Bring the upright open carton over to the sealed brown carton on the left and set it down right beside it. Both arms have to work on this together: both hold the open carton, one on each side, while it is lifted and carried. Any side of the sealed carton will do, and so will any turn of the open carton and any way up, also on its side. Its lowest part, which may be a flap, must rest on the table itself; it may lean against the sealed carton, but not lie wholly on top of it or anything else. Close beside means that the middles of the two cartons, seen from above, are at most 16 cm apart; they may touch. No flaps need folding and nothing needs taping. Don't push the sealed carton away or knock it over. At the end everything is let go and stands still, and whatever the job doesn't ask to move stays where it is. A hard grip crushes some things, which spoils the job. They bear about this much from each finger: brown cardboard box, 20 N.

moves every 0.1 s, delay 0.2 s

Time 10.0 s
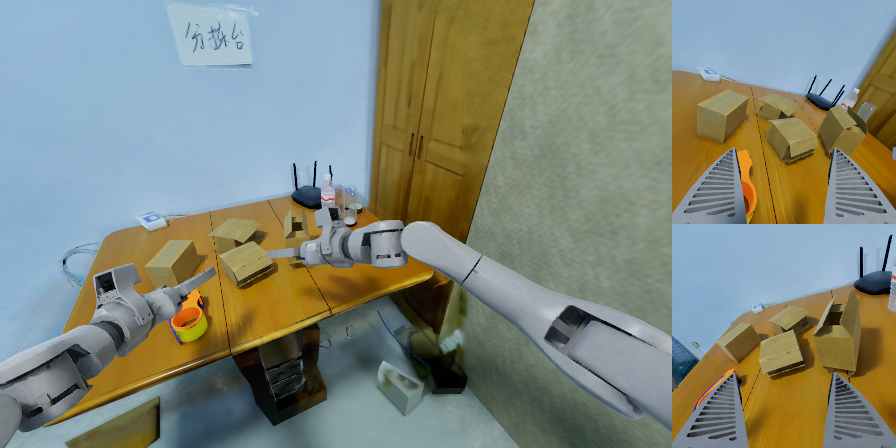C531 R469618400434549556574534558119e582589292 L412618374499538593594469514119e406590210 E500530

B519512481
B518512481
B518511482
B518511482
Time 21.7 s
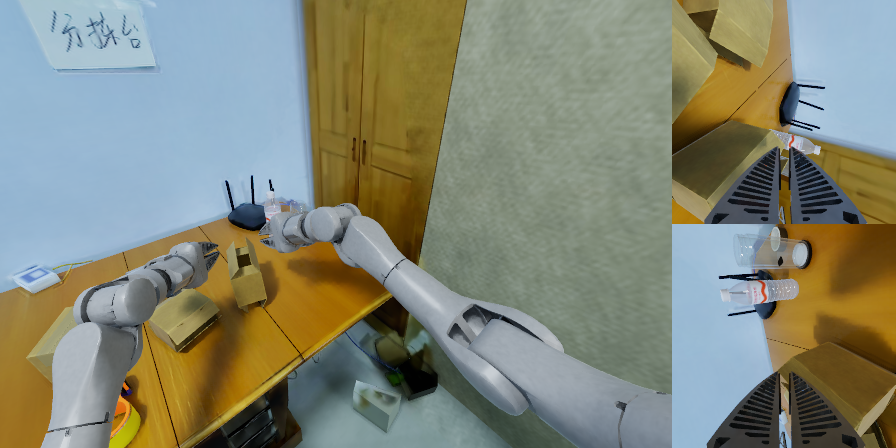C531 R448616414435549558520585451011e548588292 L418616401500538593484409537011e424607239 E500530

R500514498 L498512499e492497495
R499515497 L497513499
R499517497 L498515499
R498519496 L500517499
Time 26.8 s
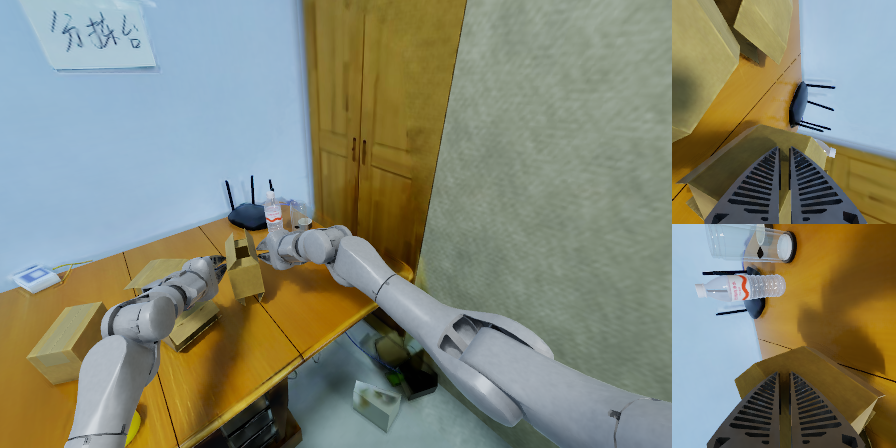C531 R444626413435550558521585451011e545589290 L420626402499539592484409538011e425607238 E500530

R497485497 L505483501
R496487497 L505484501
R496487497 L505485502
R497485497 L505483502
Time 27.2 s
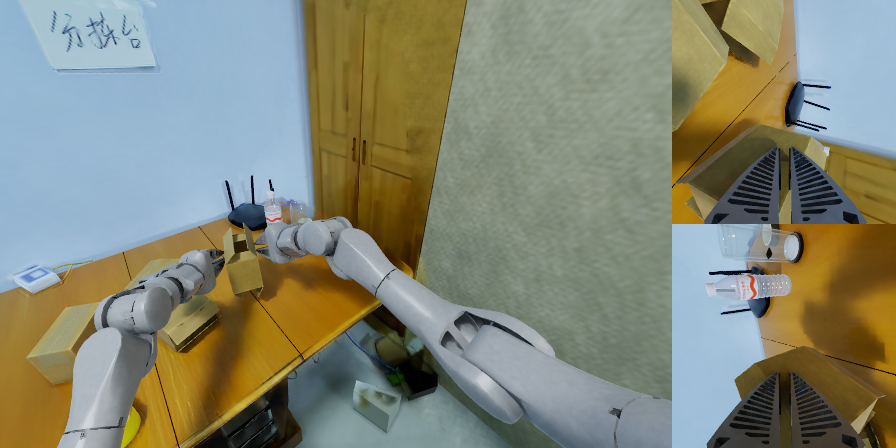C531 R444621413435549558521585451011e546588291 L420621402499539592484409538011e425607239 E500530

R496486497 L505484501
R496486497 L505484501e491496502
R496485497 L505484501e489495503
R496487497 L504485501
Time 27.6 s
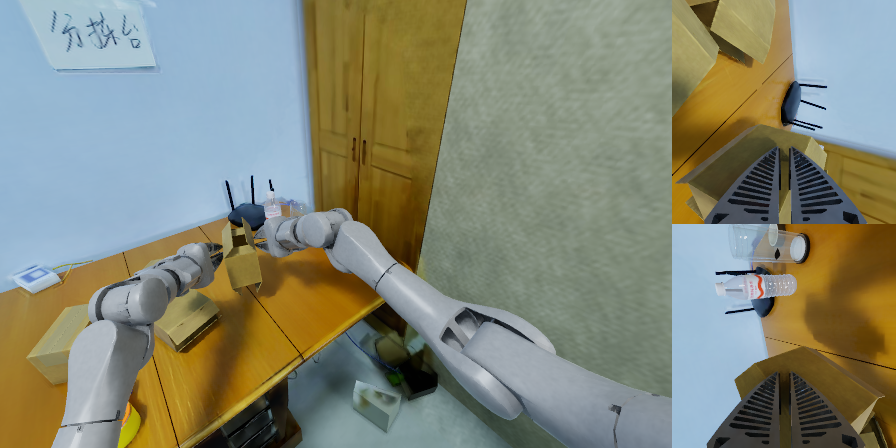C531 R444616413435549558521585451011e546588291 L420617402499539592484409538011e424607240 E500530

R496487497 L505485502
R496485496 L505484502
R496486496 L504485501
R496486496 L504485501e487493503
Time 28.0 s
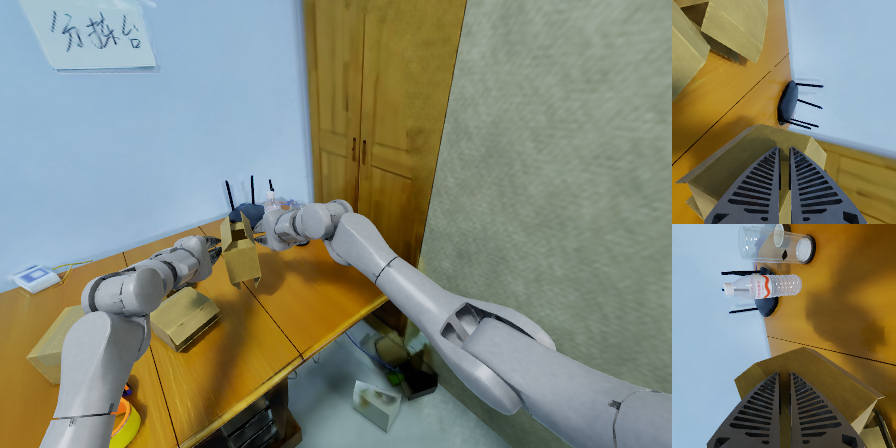C531 R444611413435550558521585451011e546587293 L420611402499539592484409538011e421605242 E500530

R496485497 L504483501e484491503
R495487496 L504485501
R495487496e506496506 L504486501
R496487497e507496507 L505486501
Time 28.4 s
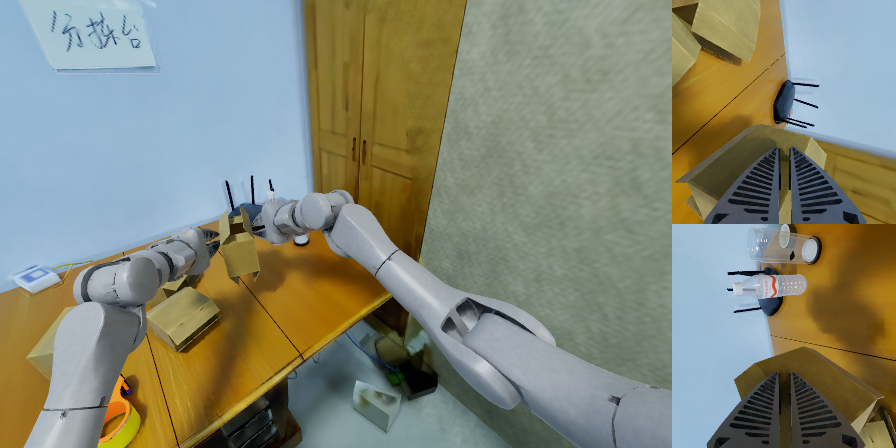C531 R444605413435549558521585451011e546585294 L420606402499538592484409538012e417603243 E500530

R497491498 L505490501e490494502
R496497496 L504495501e491494500
R496500495 L504499500
R496501495 L504499500
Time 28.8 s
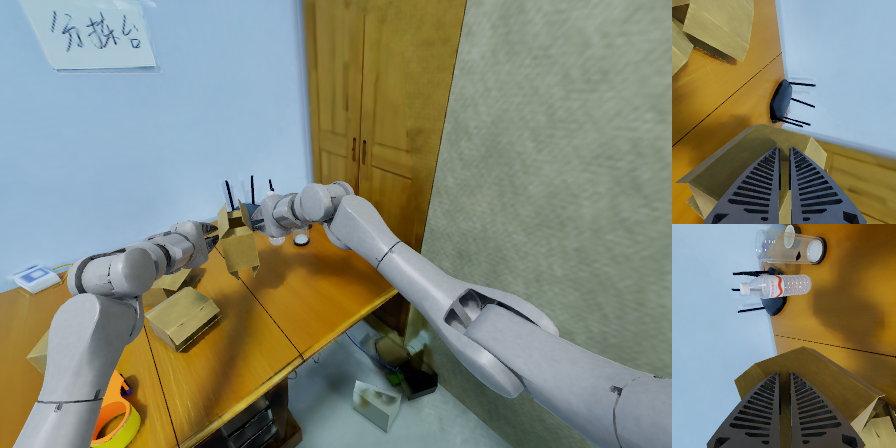C531 R444602413435549558520585451011e547584295 L420602402499538592484409538012e415602244 E500530

R496502496 L504500501
R496502496 L504500501
R496501496 L504500500
R496501496 L504499500
R496501496 L504499501
R496501496 L504499501
R496501496 L504499501
R496501496 L504499500
R496501496 L504499500
R496501496 L504500501 B503504505
R496501496 L504499501 B504508511
R496501496 L504499500 B506512516
R496501496 L504500500 B506515518
R496501496 L504500501 B507516519
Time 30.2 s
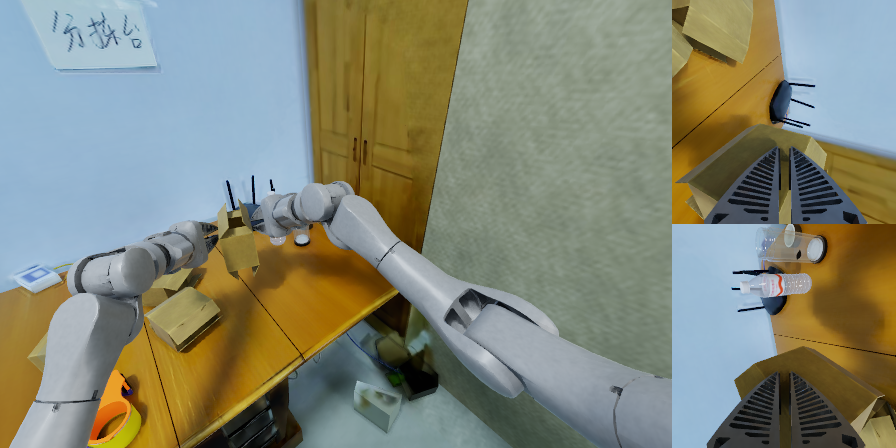C531 R444602413435549558520585451011e547584295 L420602402499538592484409538012e414601244 E500530

R496501496 L504499501 B506517519
R496501496 L504499501 B506517519
R496501496 L504500500 B506518520
R496501496 L504500500 B506518520
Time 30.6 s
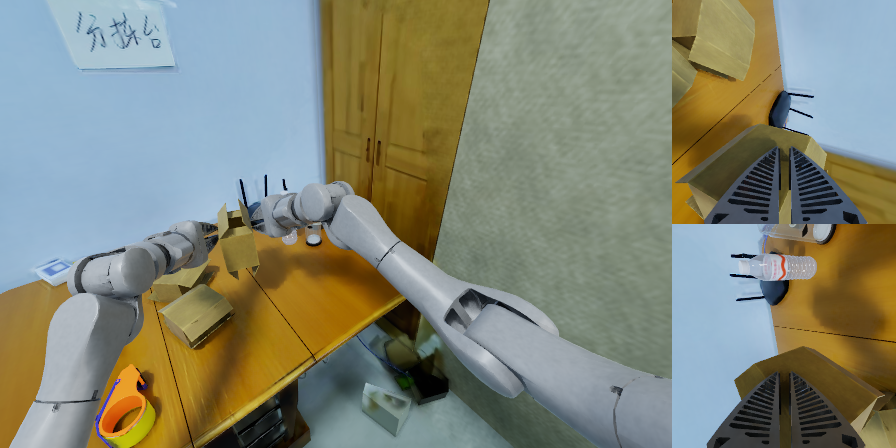C531 R444602413435549558520585451011e547584295 L420602402499538592484409538012e415601244 E500530

R496501496 L504499501 B507518520
R496501496 L504499501 B507518519
R496501496 L504500500 B507518519
R496501496 L504500501 B506518519
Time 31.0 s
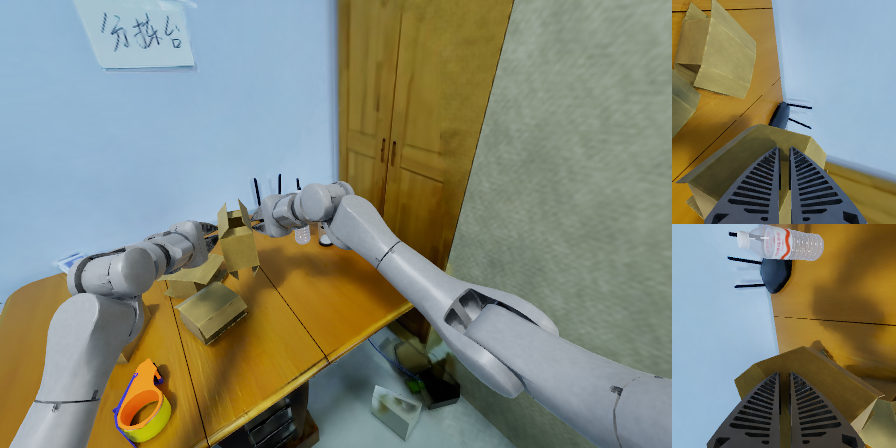C531 R444602413435549558520585451011e547584295 L420602402499538592484409538012e415601244 E500530

R496501496 L504499501 B506517519
R496501496 L504499501 B506517519
R496501496 L504499501 B506517519
R496501496 L504500500 B507518520
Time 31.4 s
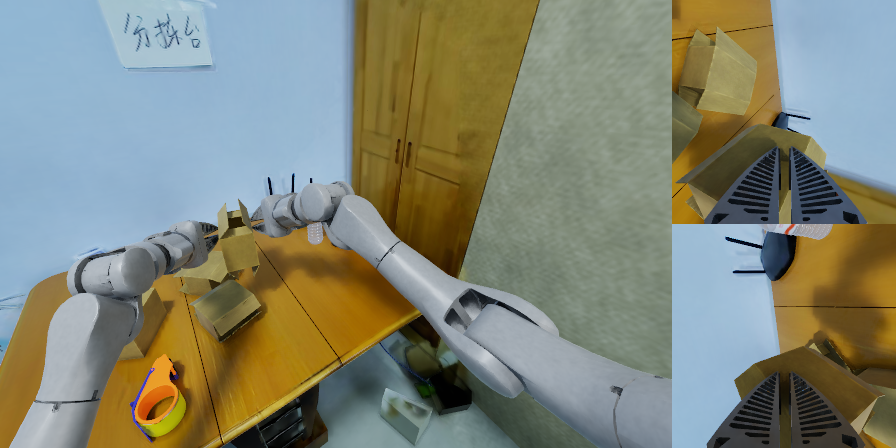C531 R444602413435549558520585451011e547584295 L420602402499538592484409538012e415601244 E500530

R496501496 L504500500 B507518520
R496501496 L504499501 B507518520
R496501496 L504499501 B507518519
R496501496 L504500500 B506518519
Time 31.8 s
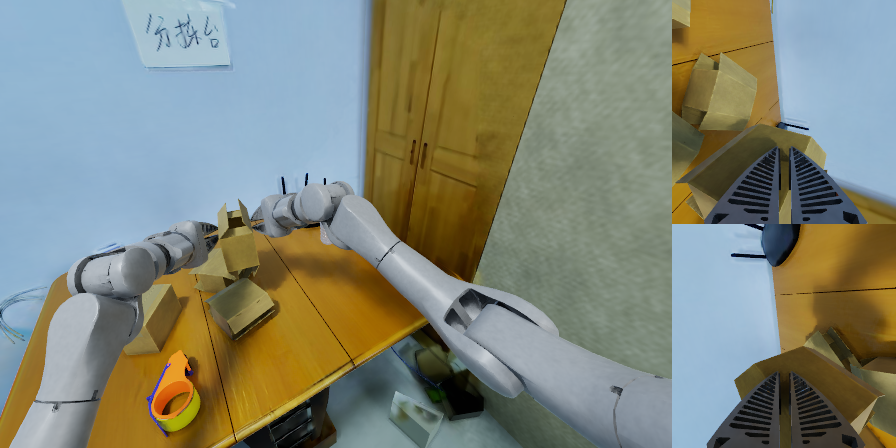C531 R444602413435549558520585451011e548584295 L420602402499538592484409538012e415601244 E500530

R496501496 L504500500 B506518519
R496501496 L504499501 B506518519
R496501496 L504499501 B507517520
R496501496 L504500501 B507517520
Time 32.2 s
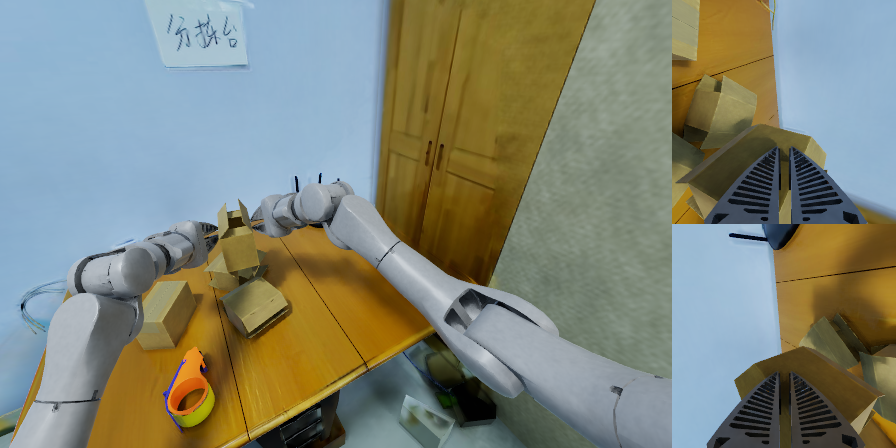C531 R444602413435549558520585451011e547584295 L420602402499538592484409538012e415601244 E500530

R496501496 L504500501 B507517520
R496501496 L504499500 B507517519
R496501496 L504499500 B507518519
R496501496 L504500501 B507518519
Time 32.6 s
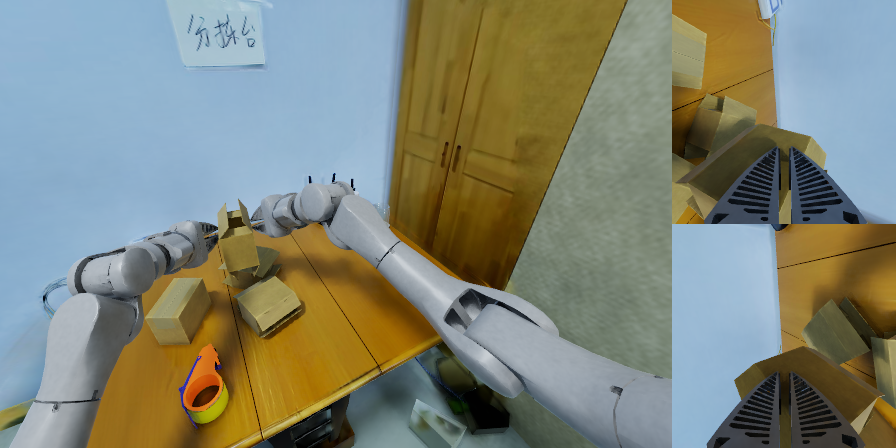C531 R444602413435549558520585451011e547584295 L420602402499538592484409538012e415601244 E500530

R496501496 L504499501 B507518519
R496501496 L504499501 B507518520
R496501496 L504500501 B506518520
R496501496 L504500500 B506517519
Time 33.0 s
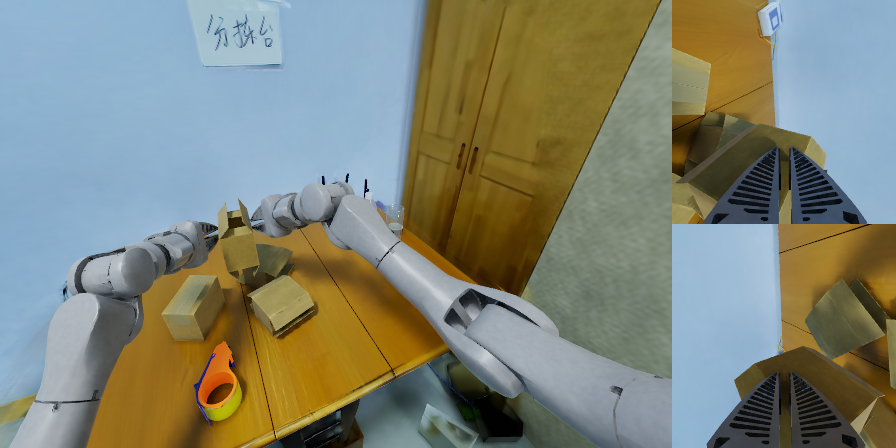C531 R444602413435549558520585451011e547584295 L420602402499538592484409538012e415601244 E500530

R496501496 L504499500 B506517519
R496501496 L504499501 B507517519
R496501496 L504499501 B507517519
R496501496 L504500500 B507518520
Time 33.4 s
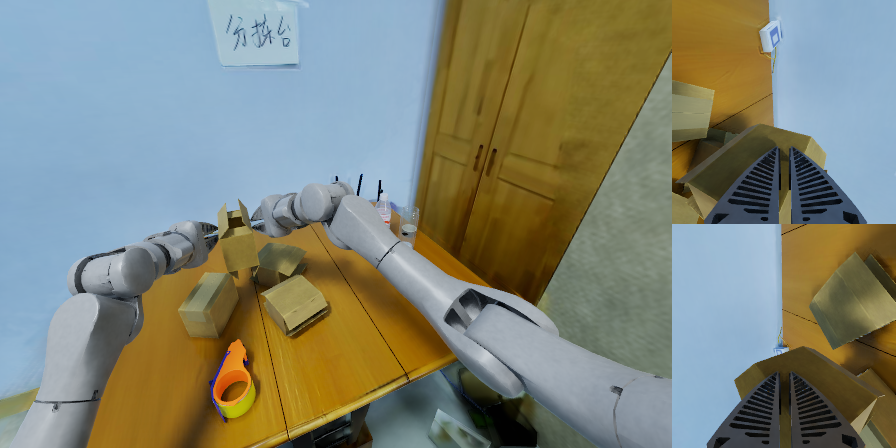C531 R444602413435549558520585451011e547584295 L420602402499538592484409538012e414601244 E500530

R496501496 L504500500 B507518520
R496501496 L504499501 B507518520
R496501496 L504499501 B507518519
R496501496 L504500501 B507517519
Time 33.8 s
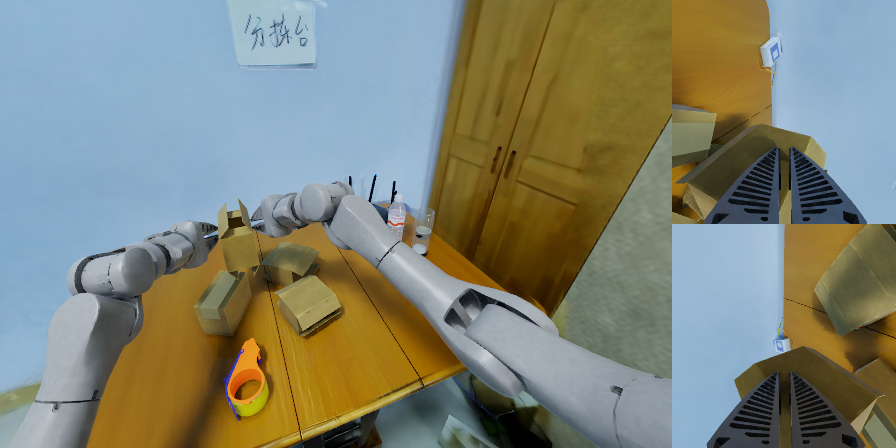C531 R444602413435549558520585451011e548584295 L420602402499538592484409538012e415601244 E500530

R496501496 L504500501 B507517519
R496501496 L504499500 B507517519
R496501496 L504499500 B507517519
R496501496 L504500501 B507518519
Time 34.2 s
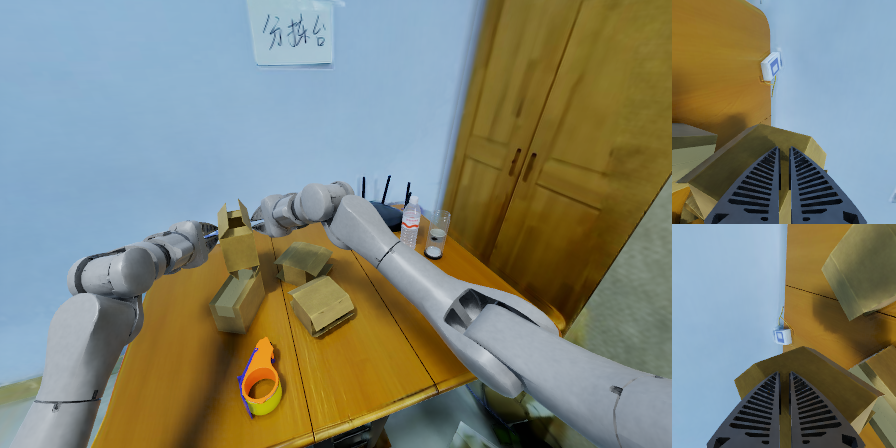C531 R444602413435549558520585451011e547584295 L420602402499538592484409538012e415601244 E500530

R496501496 L504499501 B507518519
R496501496 L504499500 B507518520
R496501496 L504500500 B507517520
R496501496 L504500501 B507517520
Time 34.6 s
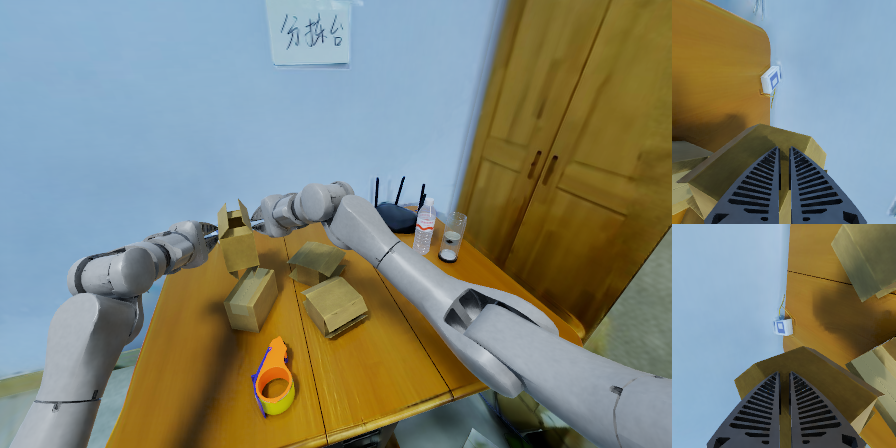C531 R444602413435549558520585451011e548584295 L420602402499538592484409538012e415601244 E500530

R496501496 L504499501 B507517519
R496501496 L504499500 B507517519
R496501496 L504500501 B507517519
R496501496 L504500501 B506513514
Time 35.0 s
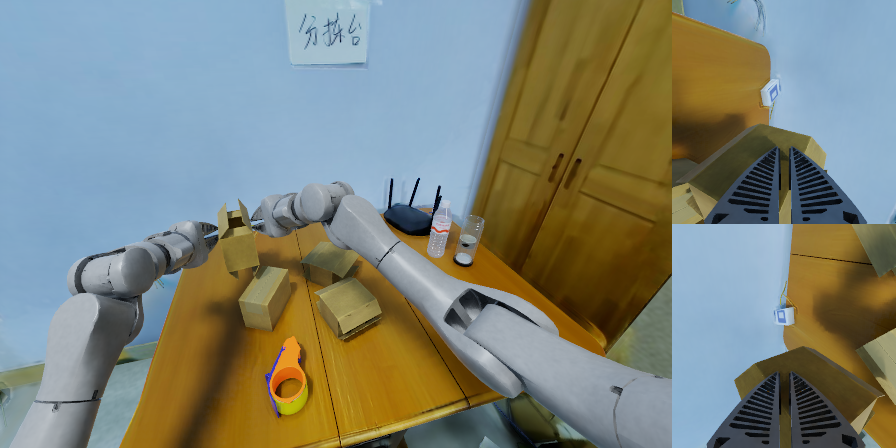C531 R444602413435549558520585451011e548584295 L420602402499538592484409538012e415601244 E500530

R496501496 L504499500 B504510508
R496501496 L504499500 B503506504
R496501496 L504500501
R496501496 L504500501
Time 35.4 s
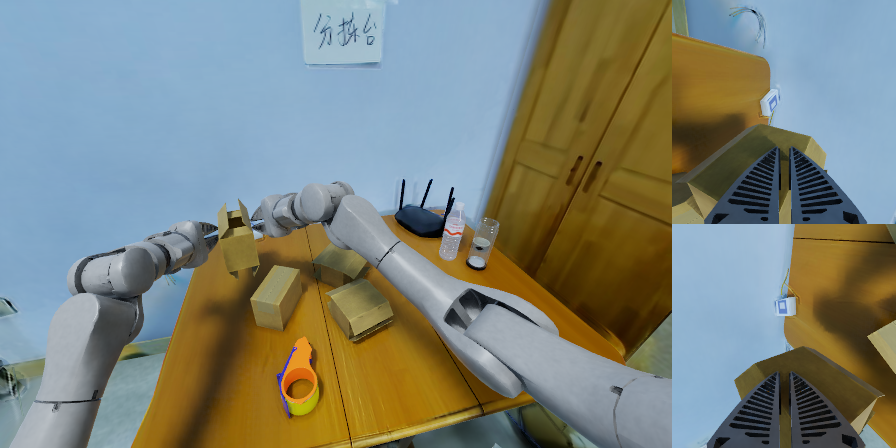C531 R444602413435549558520585451011e548584295 L420602402499538592484409538012e415601244 E500530

R496501496 L504499500
R496501496 L504499500
R496501496 L504500501
R494502491500503500500 L501500500500506499500
R492503487500508500500 L498501498500510499500
R490506483499509501500 L496505498501511501500
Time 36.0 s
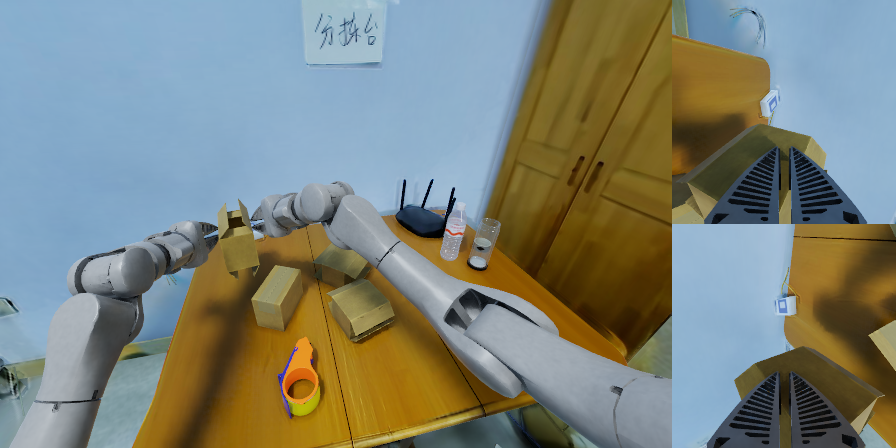C531 R444602413437549560519585451011e546585294 L421602402503538592484409538012e413600243 E500530

R491509484499509501500 L497508498500511501500e473479491
R491511485499509500500 L498509498500511501500e471475494
R490510485499508500500e491505490 L496509499500511502500
R491510485499508501500e492503492 L498510500500512501500
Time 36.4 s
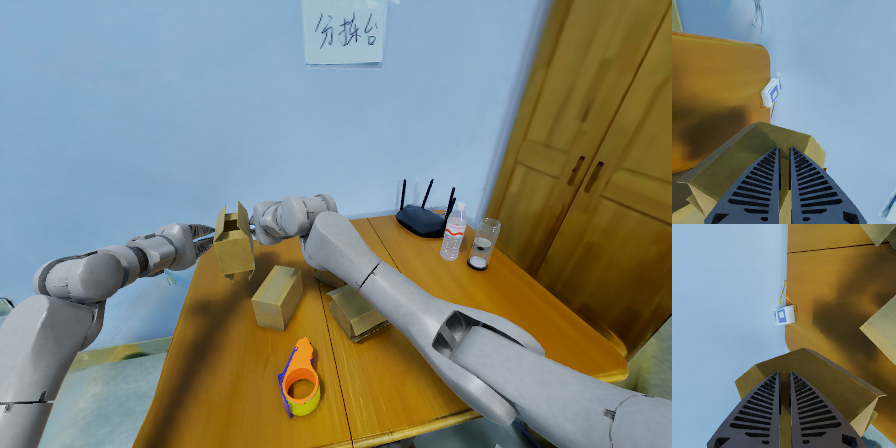C531 R443604409447549569512585449011e542589288 L418604402516537591489409539012e405594241 E500530

R493507488500509501500 L501507501500512501500
R492508490501507500500 L501507500501509501500
R491512491500504500500 L500510499501506500500
R493510493e500501499 L502508498500504500500e493492500
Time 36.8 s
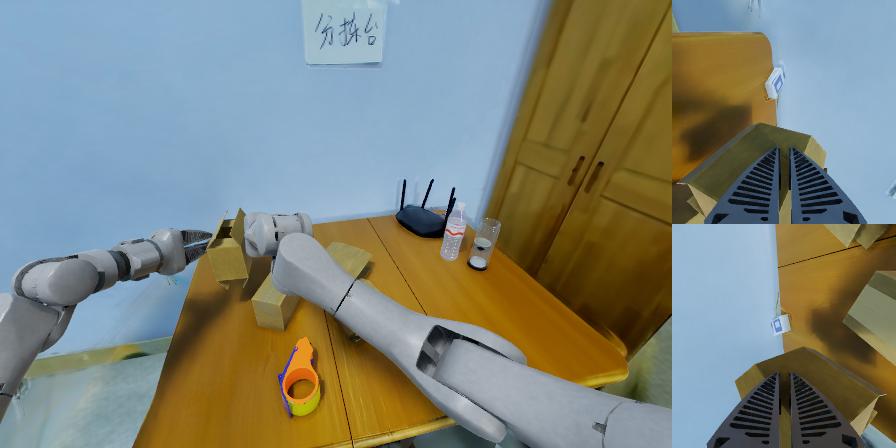C531 R442608405456549575505585447011e538590285 L416608402528538588496409541012e399588242 E500530

R494511494e505502501 L503509498e495494498
R495512496 L504511498
R495514495 L504512497
R494516494 L504514497
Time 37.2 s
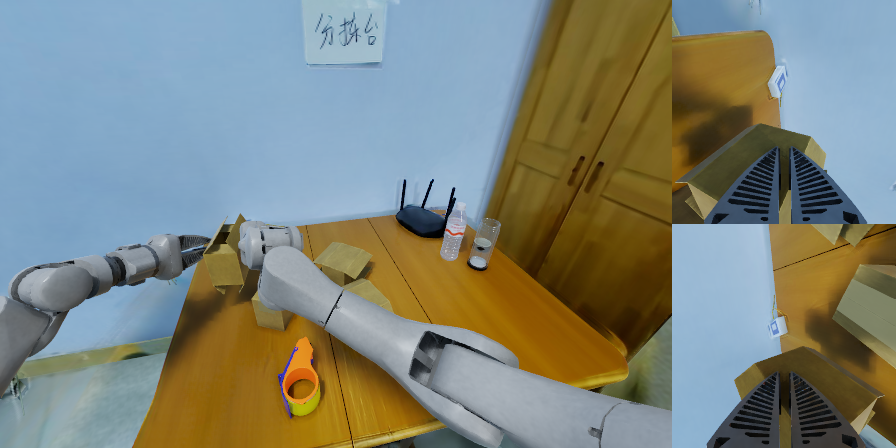C531 R441612404457549576503585447011e537590283 L415612402530538588497409541012e397586242 E500530

R493517494 L503516497
R493516494 L503515497
R493516494e504503499 L503515498
R494516494e504503499 L503516498
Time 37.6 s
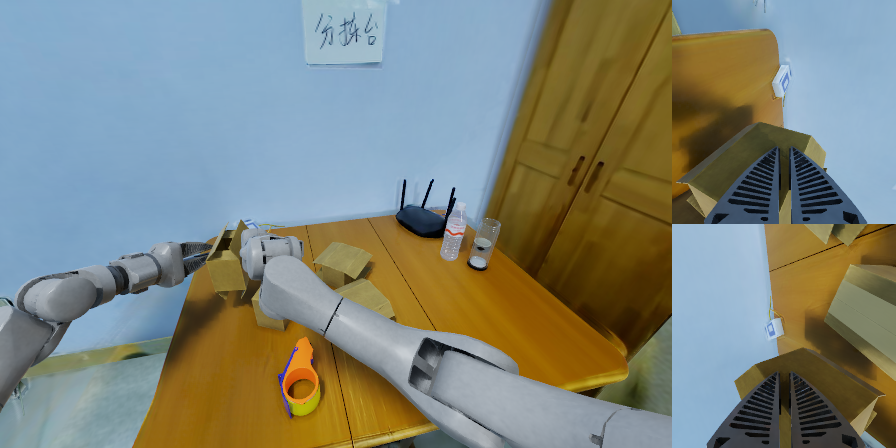C531 R441618404458549576503585447011e537591282 L415618401530538588497409541012e397586242 E500530

R496514496 L506513498
R495513496 L505512498
R494514495 L504513498
R494513495 L504512498
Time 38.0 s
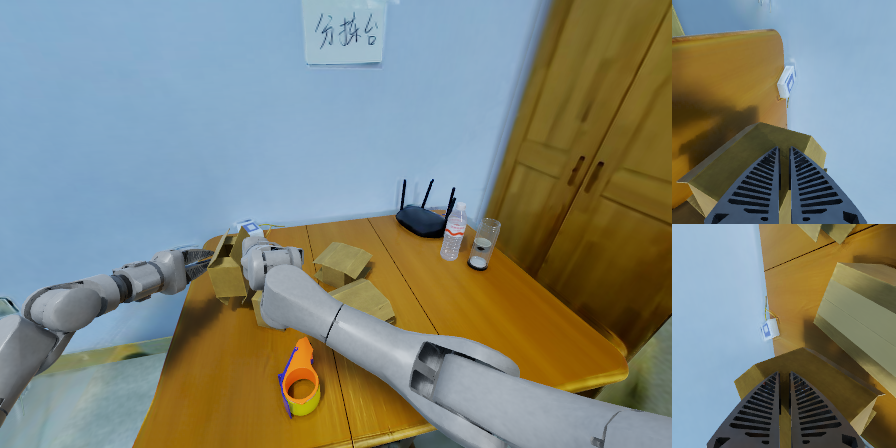C531 R441623404458549576503585447011e538592281 L415623401530538588497409541012e398587242 E500530

R494511495 L504511499
R494510495 L504510499
R494509495e504501501 L503509499
R494508495e504501502 L503507499
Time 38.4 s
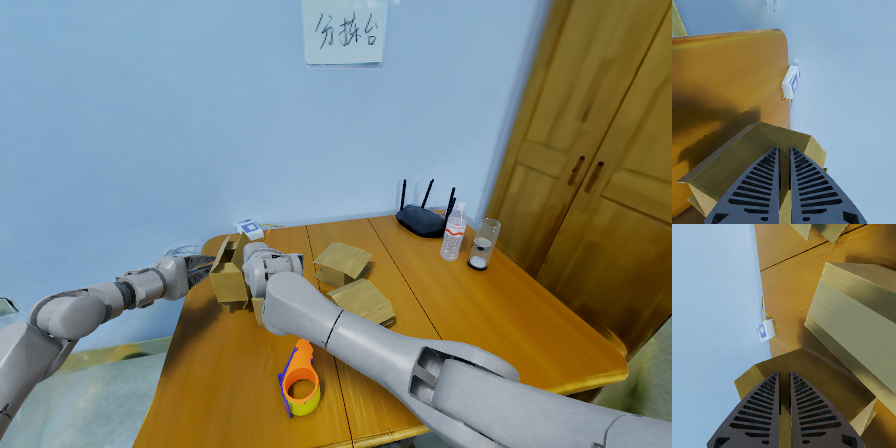C531 R441627404458549576504585447011e537593280 L415627401530538587497409541012e398587242 E500530

R497506498 L506505499
R497506498 L507505499
R495506497 L505505499
R494505496 L504504499
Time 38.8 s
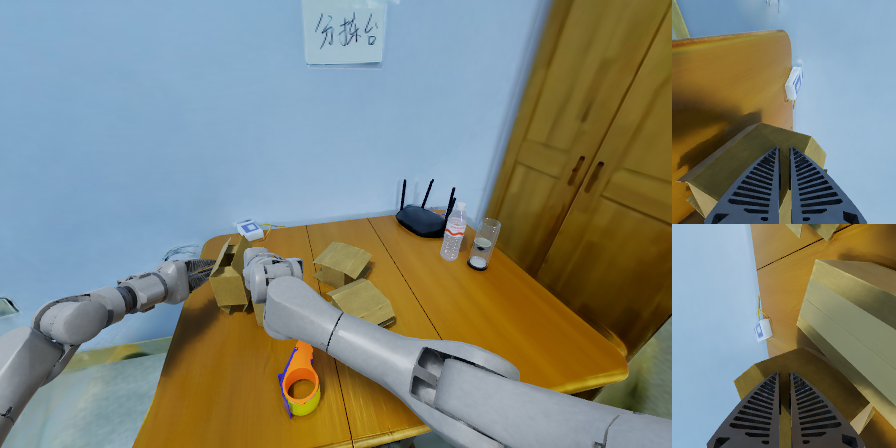C531 R441630403458549576503585447011e538593280 L415630400530538587497409541012e399588242 E500530

R494504495 L504504500
R494505495 L504504500
R494505496 L504504499
R494505496e504500503 L504504499
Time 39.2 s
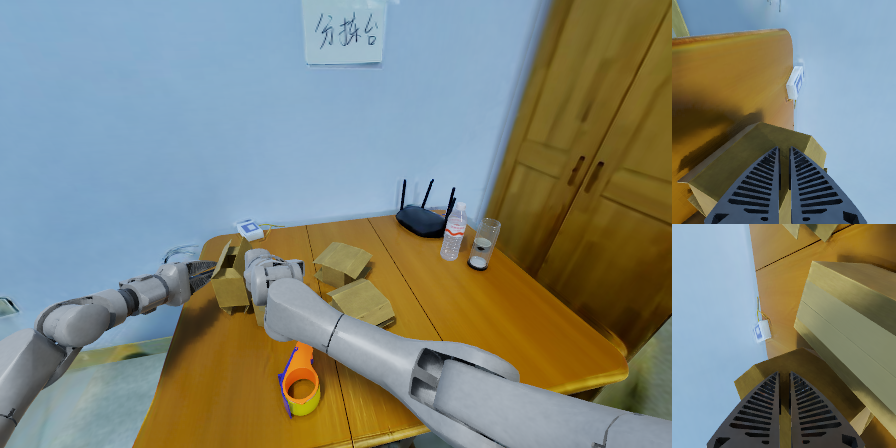C531 R441631404458549576504585447011e538593280 L415631401530538587497409541012e399588242 E500530

R494504495e505500503 L504504499
R497501498 L506502500
R496501498 L506501500
R496502497 L506501499
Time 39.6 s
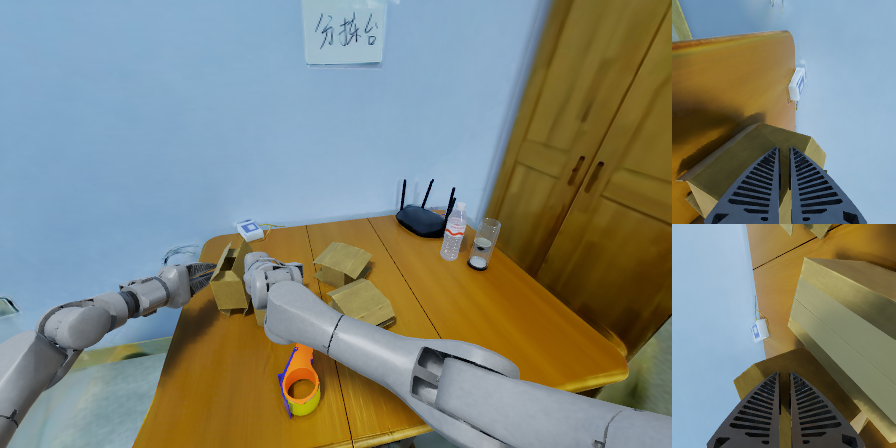C531 R440633403457550576504585447011e539593281 L414633400530538587497409541012e399588242 E500530

R495503497 L505502499
R495503497 L504503499
R494503496 L504504499
R494503496 L504503499
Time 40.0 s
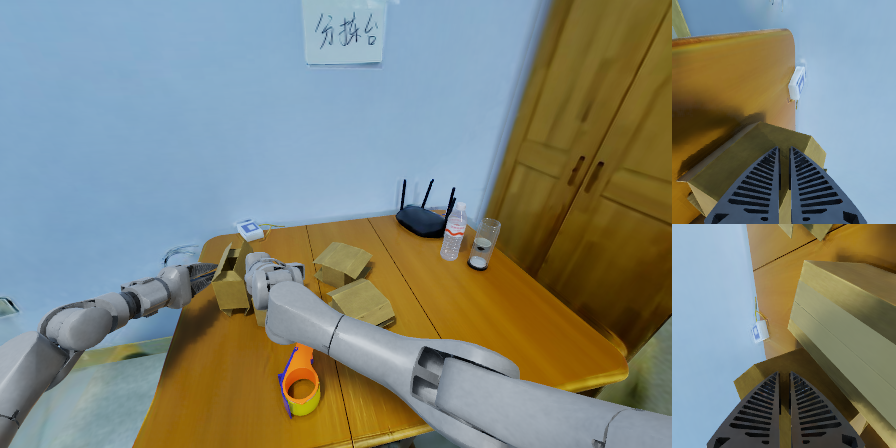C531 R441634404458549576504585447011e539593281 L415633401530538587497409541012e399588243 E500530

R494503496 L504503499
R494504495 L504503499
R494503495e504500503 L504503499
R494502495e504500503 L504502499
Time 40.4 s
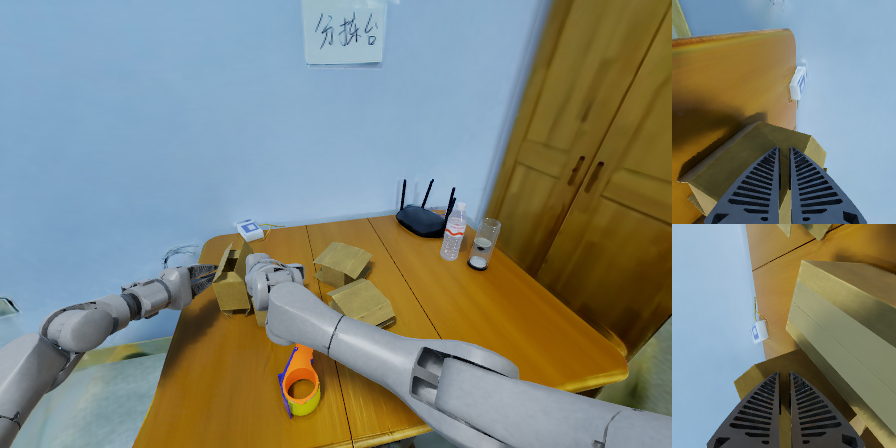C531 R441634404458549576504585447011e539593281 L415634400530538588497409541012e399588243 E500530

R496500497 L506500500
R496500497 L506500500
R496500497 L505500499
R495500497 L505500499
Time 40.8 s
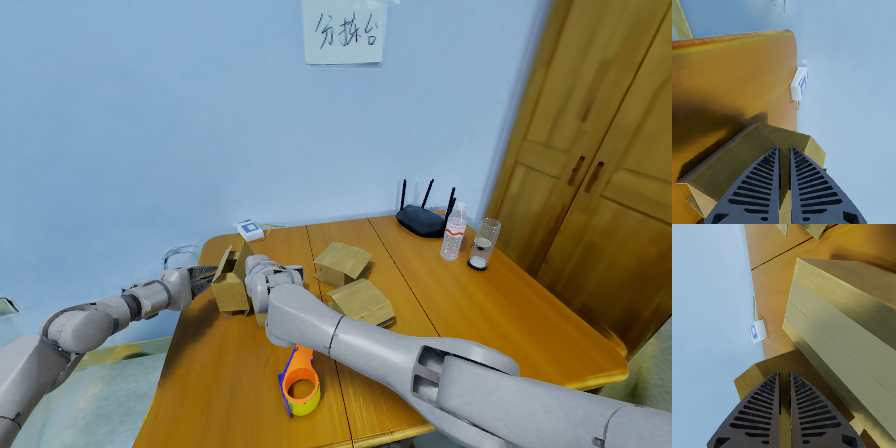C531 R440635403458549576504585447011e539593282 L414635400530538587497409541012e399588243 E500530

R495500497 L505500499
R495500497 L505500499
R495499497 L504500499
R495499497 L504500499
R495500496 L504500499
R495500496 L504500499
R495500496 L504501499
R495500496 L504500499
R500499497 L499500499
R505499497 L494500498
R507495496 L492495496
R508494494 L490489495
R509493494 L492490494
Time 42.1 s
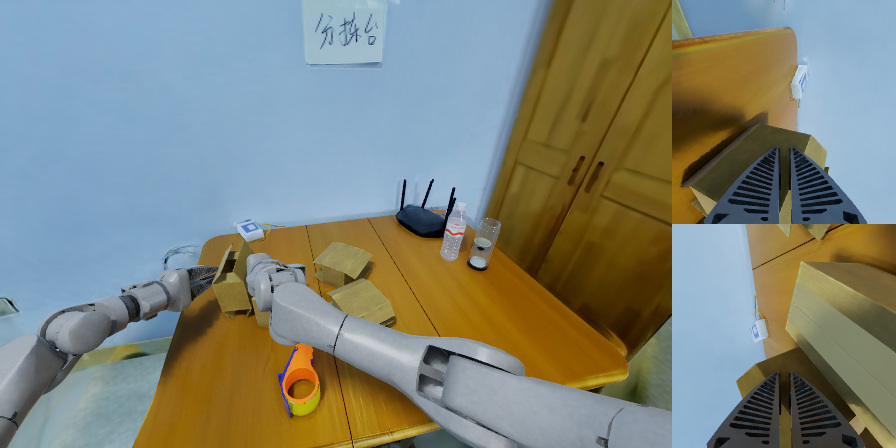C531 R441634403456549575504585447011e542593282 L414635400531538587497409541012e399588243 E500530

R508492494 L493491493
R507491494 L494490492
R507490493 L494490491
R507490493 L494490491
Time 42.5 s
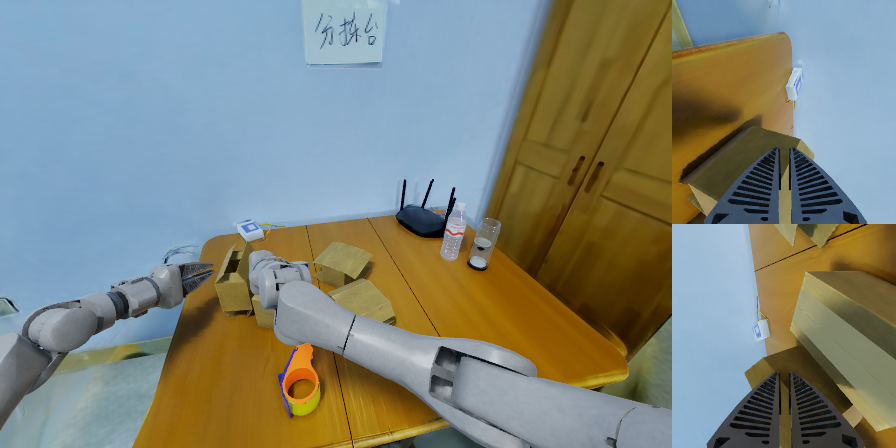C531 R444629400456549575504585447011e546595283 L411629398531537587497408540012e397586240 E500530

R507489494 L493490492
R507489495 L492490492
R505492498 L493495495
R505492497501500500540 L494495495500499500540
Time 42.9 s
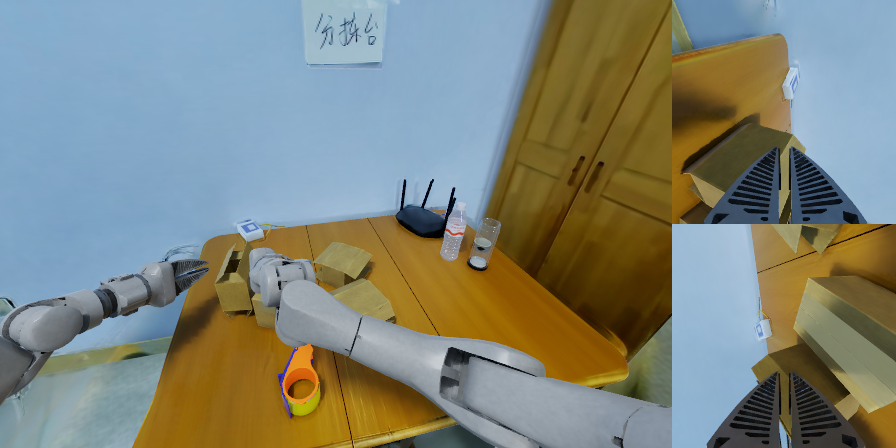C531 R446625397456550575504584447011e549596283 L410625395532537587498408540012e396585237 E500530

R506490494501500500540 L493491493500499500540
R507489493500500500540 L493490492499499500540
R507490494500500499540 L493491491499499500540
R507488495501501499540 L493490491499499500540
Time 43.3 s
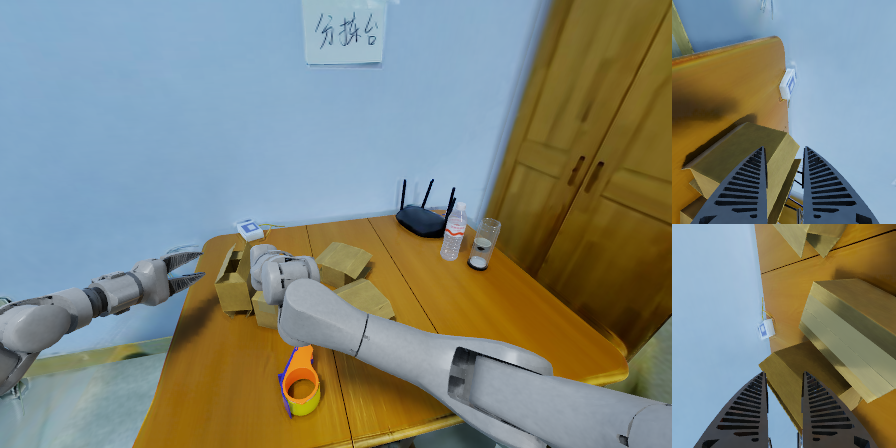C531 R447621395456549575504585447053e551596284 L409621392532537587497408540054e396584235 E500530

R506487494501501500540 L493491491499499500540
R506488493501500500529 L493491492500499500527
R505493497500500499515 L494495495500499500512
R503498500 L496500498
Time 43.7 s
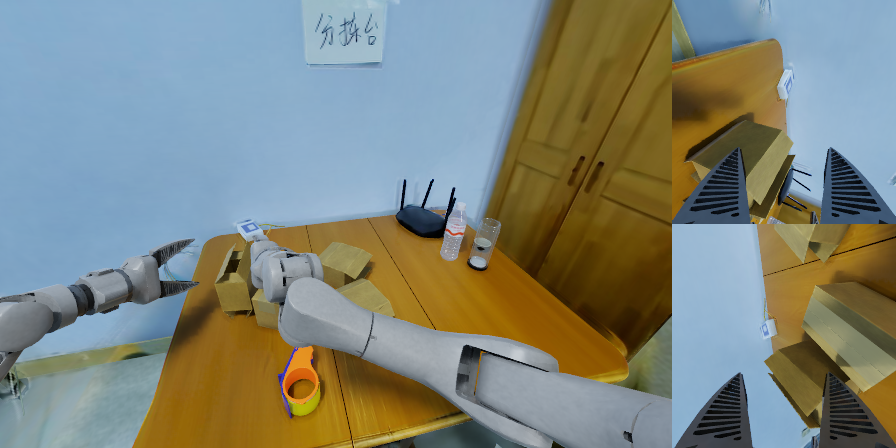C531 R449616392456549575504585447115e554596285 L407616389531537587497408540116e395583231 E500530

L497501499
L497501500
L496501500
L496501500
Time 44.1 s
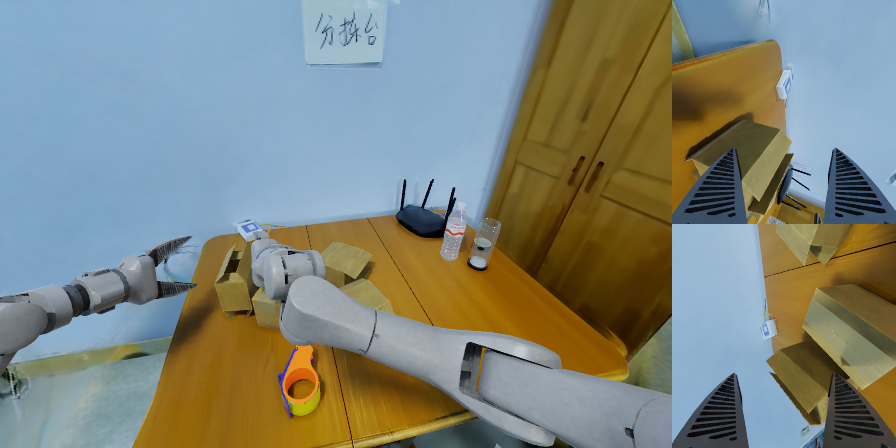C531 R450616392456550575504584447118e554595285 L407615388531537587497408540118e395583230 E500530

L496501500
L498501500
hold
hold
hold
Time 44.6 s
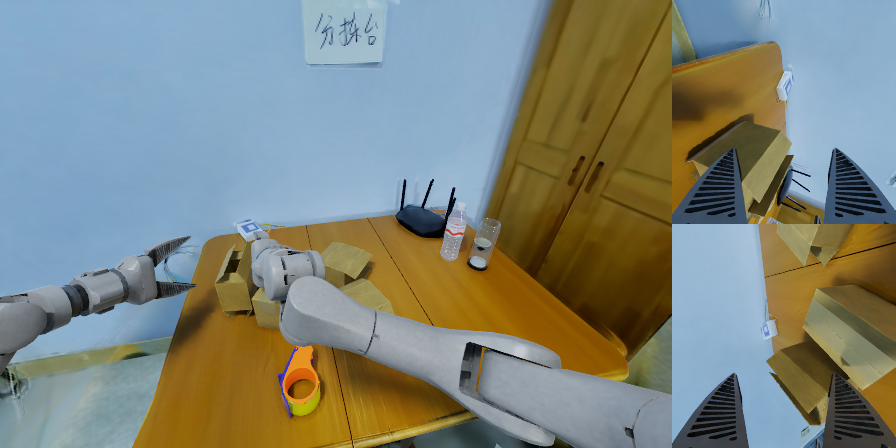C531 R450616392456549575504585447118e554595285 L407616388531537588497408540118e395583230 E500530

hold
hold
hold
hold
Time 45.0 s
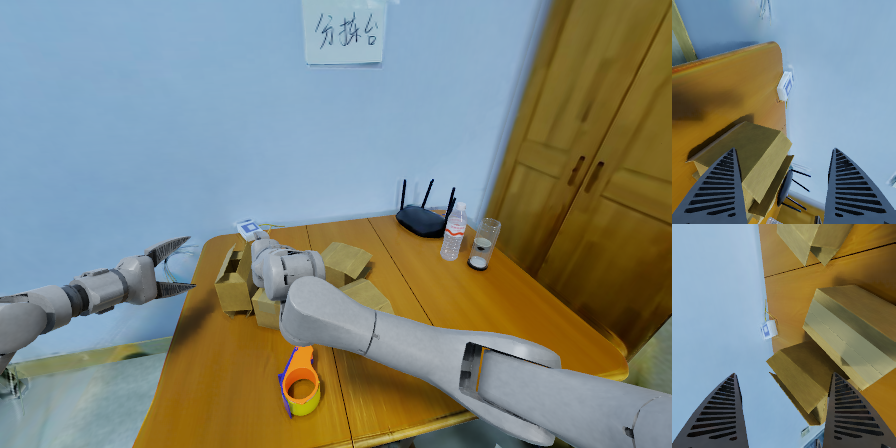C531 R450616392456549575504585447118e554595285 L407616388531537588497408540118e395583230 E500530

hold
hold
hold
hold
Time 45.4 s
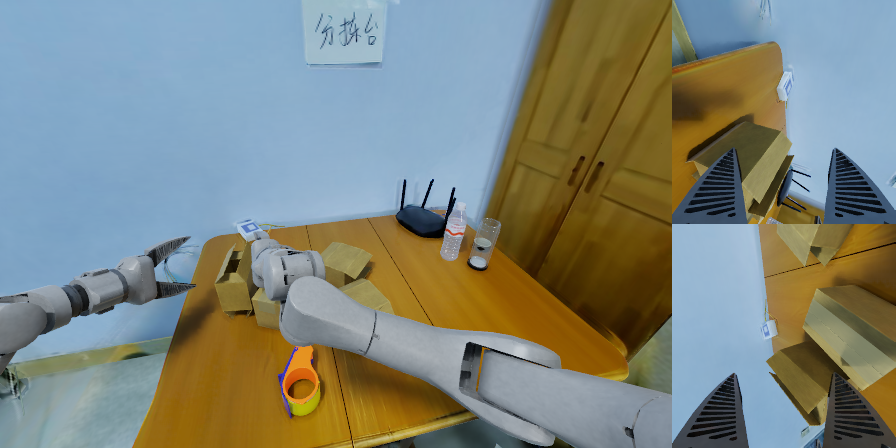C531 R450616392456549575504585447118e554595285 L407616388531537588497408540118e395583230 E500530

hold
hold
hold
